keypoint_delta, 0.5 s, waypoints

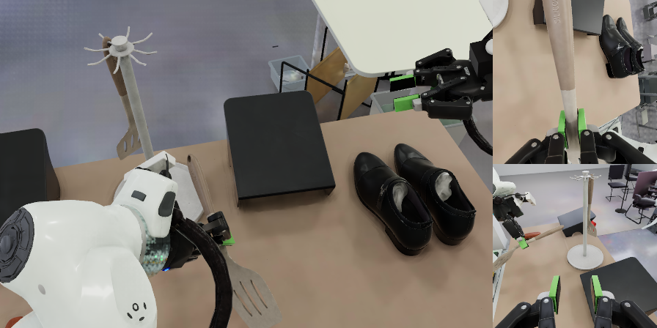R 238 483 549, -95 31 4, 5 0 100, 42. L -39 627 371, 52 73 44, 76 -63 15, 15. Camera 857, 0 76 64, 100 0 0

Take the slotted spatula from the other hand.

R500500500500500505500500496 L489476514535460490561440518
